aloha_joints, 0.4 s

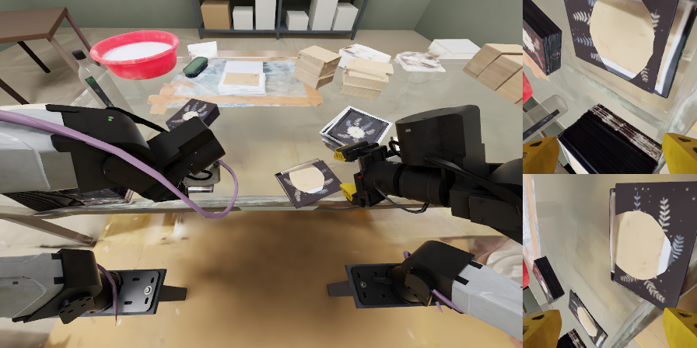R joints 28 40 27 -32 3 93, 216 -202 138, 65 29 -70, -64 -29 -71, 67. L joints -53 76 47 -49 -43 34, 234 192 129, 63 31 -71, -74 -3 -67, 69. Camera -18 -3 461, 58 -2 -81, -2 -100 1
[-0.918, 1.332, 0.814, -0.860, -0.754, 0.586, 0.74, 0.496, 0.706, 0.479, -0.553, 0.056, 1.626, 0.71]

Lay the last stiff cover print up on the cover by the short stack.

[-0.919, 1.318, 0.827, -0.882, -0.748, 0.597, 0.74, 0.491, 0.714, 0.479, -0.553, 0.057, 1.626, 0.72]
